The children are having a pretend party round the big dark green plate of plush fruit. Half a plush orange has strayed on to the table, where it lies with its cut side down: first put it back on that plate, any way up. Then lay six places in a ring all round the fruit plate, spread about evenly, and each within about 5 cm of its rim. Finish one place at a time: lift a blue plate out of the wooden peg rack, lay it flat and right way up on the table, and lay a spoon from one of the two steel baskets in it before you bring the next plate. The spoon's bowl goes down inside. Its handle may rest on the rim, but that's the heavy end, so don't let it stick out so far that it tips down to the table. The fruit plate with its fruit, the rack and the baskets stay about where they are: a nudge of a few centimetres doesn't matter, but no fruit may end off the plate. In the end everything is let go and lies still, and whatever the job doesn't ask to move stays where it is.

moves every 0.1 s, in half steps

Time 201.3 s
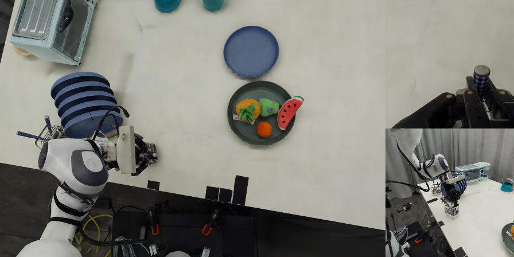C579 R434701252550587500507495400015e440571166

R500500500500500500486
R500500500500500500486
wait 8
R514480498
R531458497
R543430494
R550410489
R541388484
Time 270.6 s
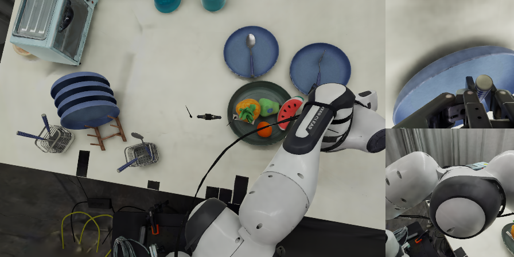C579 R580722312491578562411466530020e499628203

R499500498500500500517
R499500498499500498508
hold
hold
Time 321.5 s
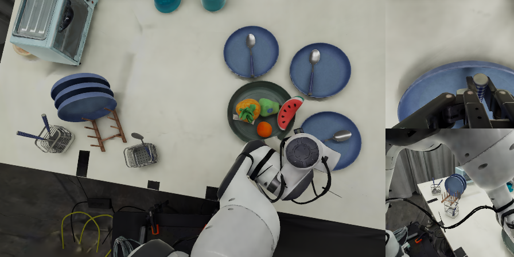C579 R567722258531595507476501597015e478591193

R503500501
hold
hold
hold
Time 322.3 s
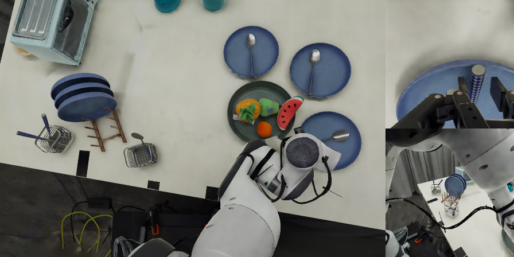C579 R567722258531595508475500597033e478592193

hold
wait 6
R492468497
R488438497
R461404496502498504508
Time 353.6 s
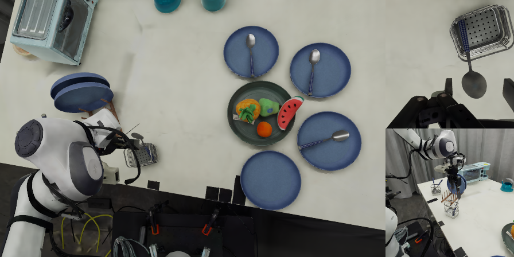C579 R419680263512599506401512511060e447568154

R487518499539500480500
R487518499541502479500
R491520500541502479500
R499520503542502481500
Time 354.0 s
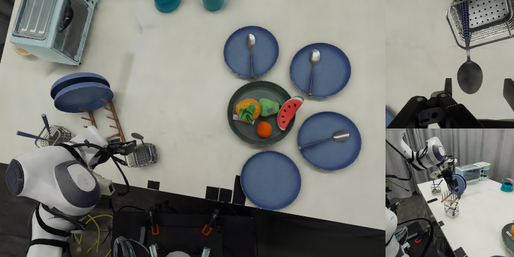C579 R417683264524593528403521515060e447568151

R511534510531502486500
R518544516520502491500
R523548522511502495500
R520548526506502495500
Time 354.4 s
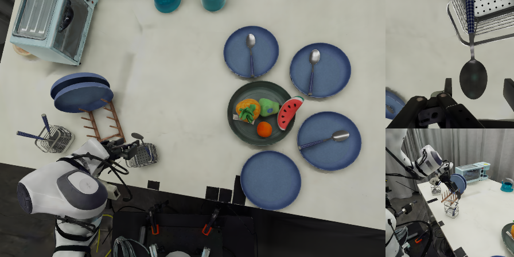C579 R419688265529587539404523518060e446568152

R516544526
R511540524
R508534523
R508528523
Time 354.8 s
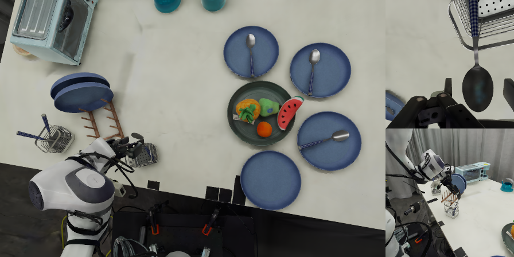C579 R420693266529587540405524518060e444568155

R507526525
R507524525
R508524527
R506522528
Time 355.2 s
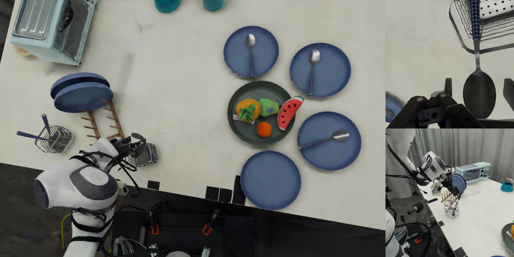C579 R421695267529587540405524518060e443569157

R505516526501500497492
R504512524501500497492
R504510523499500498494
R503508521
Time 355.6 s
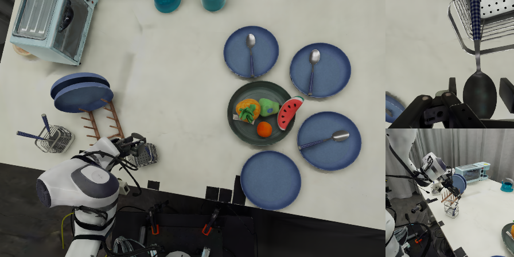C579 R421696267530587540405524518052e443569159

R503506521
R502508519
R499506513
R499504507
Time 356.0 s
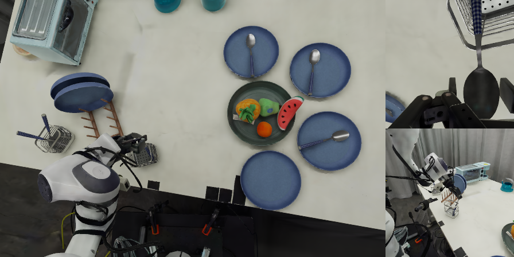C579 R422697270530587540405524519052e442569161

hold
hold
R500498496500500500460
R500498496500500500460
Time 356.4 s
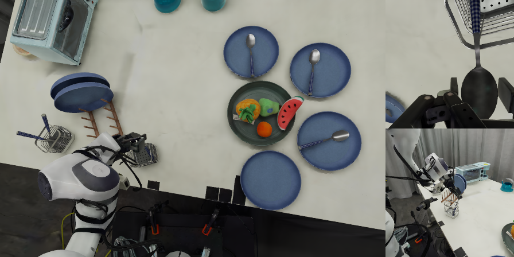C579 R421697270530587540405525519044e442570162

R500498496500500500460
R502498495500500500462
R502498495500500500465
R502498495500500500465
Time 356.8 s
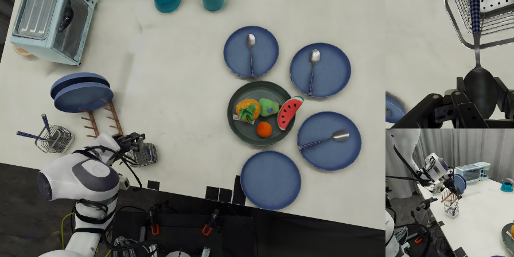C579 R421697270530587540405525518036e442570162

R502498495500500500465
R502498495
R502498495
R502498495
R502498495
R502498495
R502498495
R501498497
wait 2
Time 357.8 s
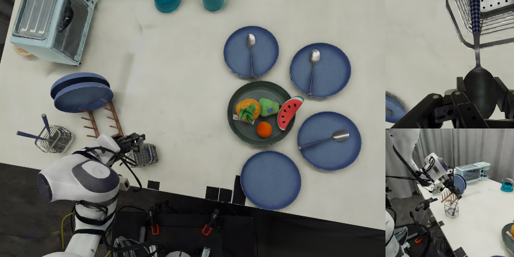C579 R421697270530587540405525518036e442569161

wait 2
R497476512
R494452527
R493422538
R492402545
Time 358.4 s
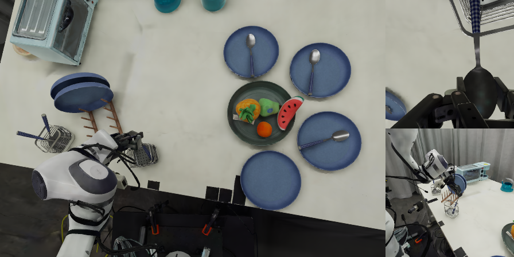C579 R421691272529587540404524518036e443569158

R493382538
R492374530
R500368520499502498490
R506366513496504502490
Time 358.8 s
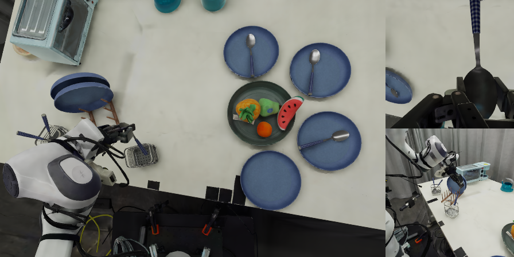C579 R421673276529587540405523518036e445568151

R534408502490510507490
R561450495486516513490
R581488490482518514490
R570504495485514511490
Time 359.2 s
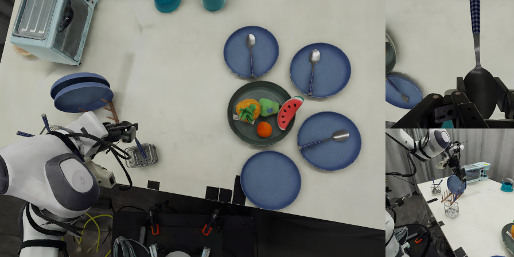C579 R430664274525591533405518523036e449568146

R569514493485516511490
R569520489484518514490
R579524485481520517490
R567520488484516514490
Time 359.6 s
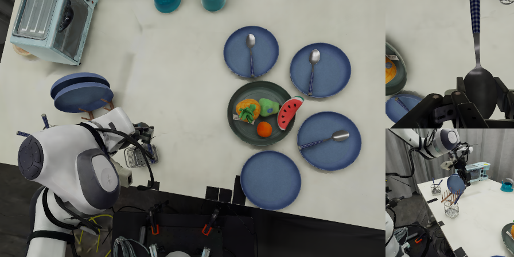C579 R440667272521595524406513530036e451568146

R571524488484516514490
R572526485482516514490
R580532484481518517490
R568528491484516514490
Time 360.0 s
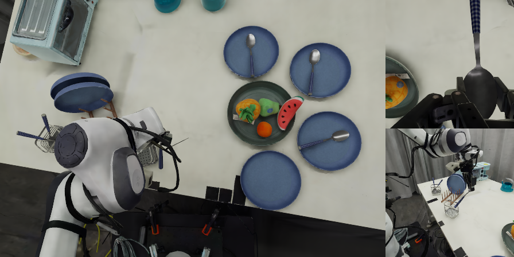C579 R451670269513598515407507537036e452568146

R571530492484518514490
R574534493482518513490
R583538494479520516490
R572530500481518511490
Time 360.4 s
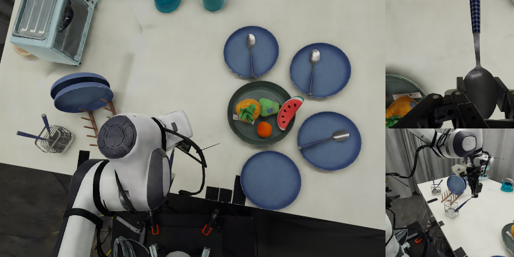C579 R462675264505600506410502544036e454568148

R577530505481518511490
R579530504481518511490
R587536503478520514490
R575530506481516511490
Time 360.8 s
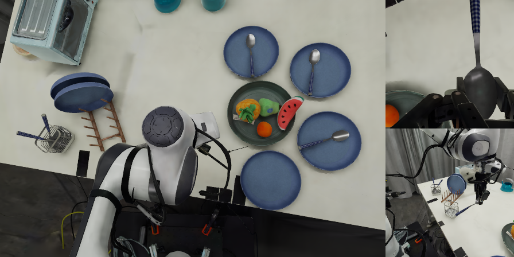C579 R472679261496600498414498551036e454568153

R579532506481518511490
R581536505479518512490
R589540502477520512490
R579534506480516509490
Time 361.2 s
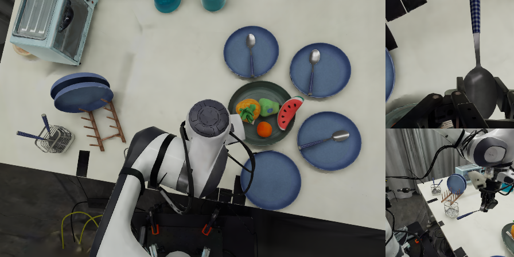C579 R482684259487599491419494558036e454570161

R584536506480518509490
R586540505478518510490
R593544502475520513490
R583538504478516510490
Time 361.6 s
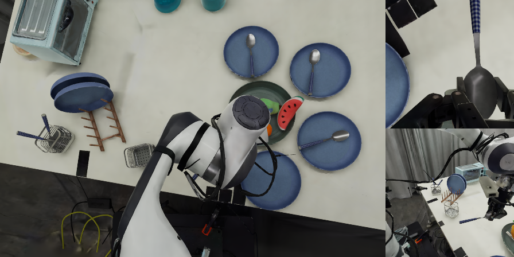C579 R492689256478596485425492565036e455573171

R588540505478516510490
R589542504476518511490
R597544501475520513490
R586540501478516510490
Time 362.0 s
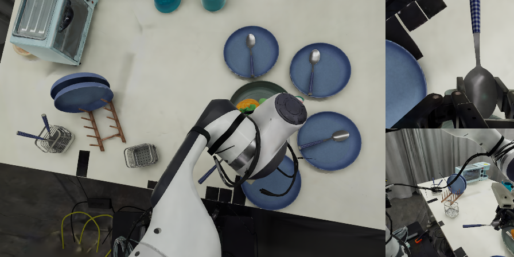C579 R502694254468593480431491572036e458578182

R590544501476516511490
R590546499474516511490
R596548499473518512490
R586544501478514510490
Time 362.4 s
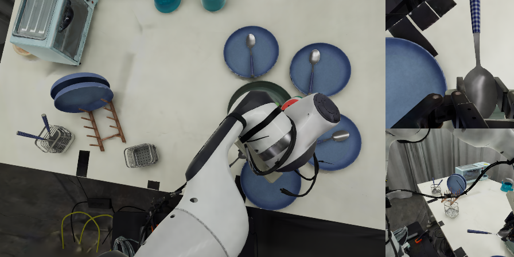C579 R513699251458588476438492578036e465586192

R587544494478512510490
R587544485476512511490
R591542479474514511490
R579538485480512509490
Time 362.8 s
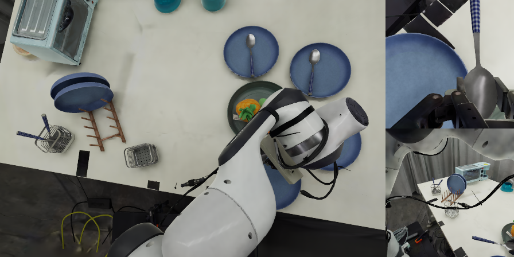C579 R523703247451583473444494583036e473594199

R578536474481510506490
R575530462483508506490
R577526452481508506490
R563522461485506505490
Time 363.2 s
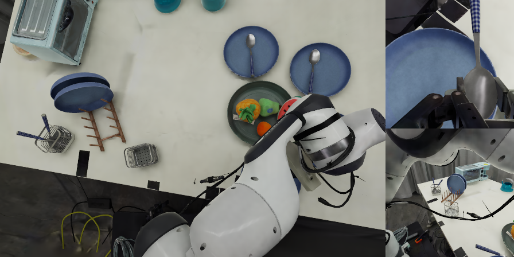C579 R533706241445579472449495586036e480601201

R561538460484506503490
R558554459486504502490
R551560462486502502490
R540570471487502501490
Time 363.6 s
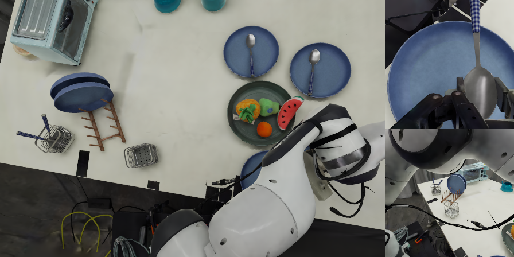C579 R539711234443577472451496587036e486606201

R530570484487500501490
R522568495488500499490
R521560502489500496490
R520554504491500495490
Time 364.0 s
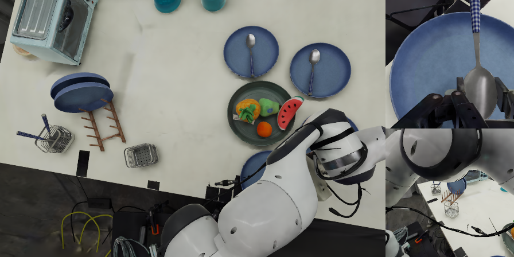C579 R540719232441575470451496587036e489610202

R520548506493500494490
R522542505493500494490
R521540504493500494490
R521540504493500494490
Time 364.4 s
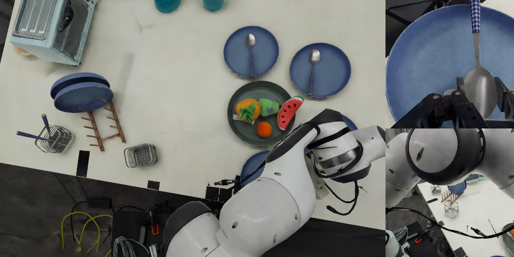C579 R540722232441575470451497587036e489612203

R521540502494502496490
R519540503494502496490
R521534502494502496490
R521528502493500494490
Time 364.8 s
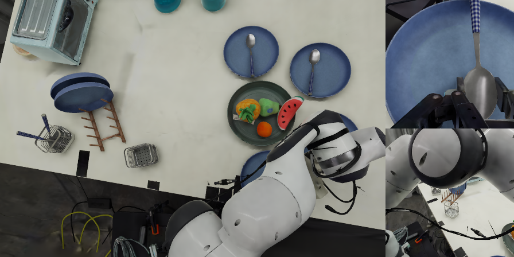C579 R540725232441575470451497587036e490614204

R519524503493500494490
R520522504493500494490
R519522503493500494490
R519522503493500494490
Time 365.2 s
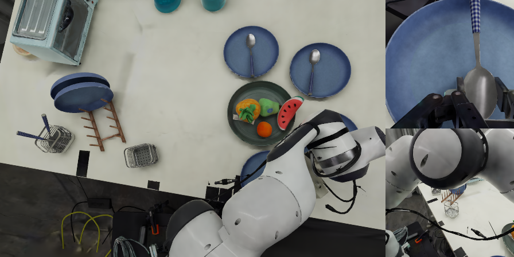C579 R541725232441575470451497587036e490615204

R515520500493500494490
R513514499494502496490
R508506499494502496490
R505500498
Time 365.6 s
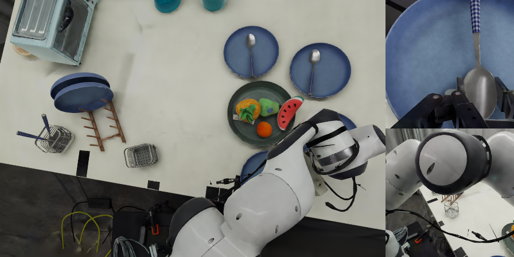C579 R543728233443576469451499587036e491617205

R501494497
R499494498
R497494497
R497494497
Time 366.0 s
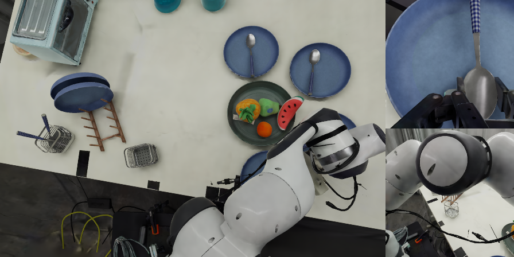C579 R543728233443576468451501587036e491618205

R495496498
R495496498
R495496498
R495496498
R495496498
R495496498501500502519
R495496498501500502519
